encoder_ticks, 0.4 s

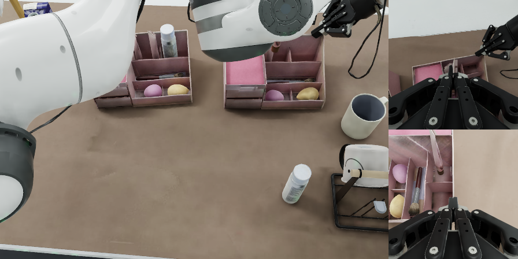R joints -17 46 28 -70 21 112 -98, 740 -228 118, -4 64 -77, 100 6 0, 3. L joints -24 26 -30 -86 59 136 -70, 634 -112 272, 71 -12 -69, -15 -99 2, 3. Camera -5 -3 863, 50 8 -86, 9 -99 -4
1854,2576,2368,1257,2291,3321,938,3,1777,2343,1705,1073,2716,3600,1247,3

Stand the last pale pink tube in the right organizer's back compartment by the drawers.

1854,2576,2368,1257,2291,3321,938,0,1722,2511,1723,1275,2723,3562,1328,0
